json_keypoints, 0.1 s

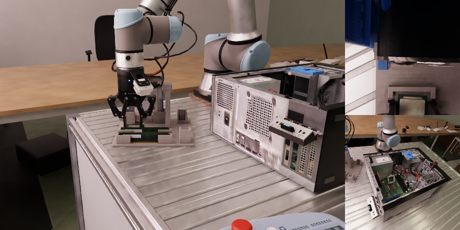R 173 -428 21, 0 1 -100, 46 89 1, 40. Camera 1002 -742 357, -83 45 -33, 47 88 0
{"arm": {"points": [172.7, -429.5, 140.8, 159.2, -454.9, 20.5, 186.9, -401.5, 21.1]}}

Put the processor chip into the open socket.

{"arm": {"points": [174.8, -427.7, 141.9, 162.1, -451.9, 21.7, 187.9, -402.0, 22.1]}}
